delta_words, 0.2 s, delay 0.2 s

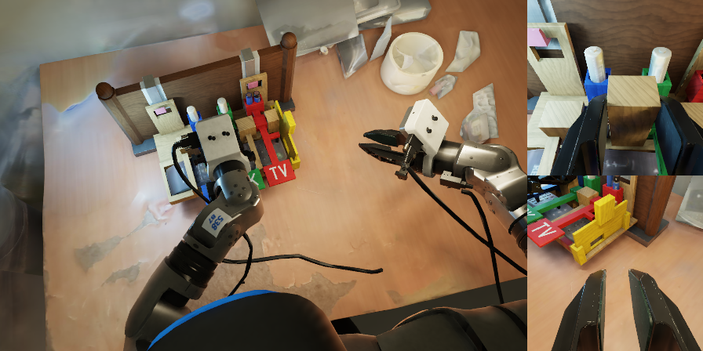R 161 553 258, -80 42 43, 48 1 88, 15. L -80 585 296, -28 38 88, 95 -2 31, 30. Camera 687, 0 94 34, 100 0 0

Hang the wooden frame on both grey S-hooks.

R right 0 close 1 L left 2 down 5 near 1 tipaway 0 open 14
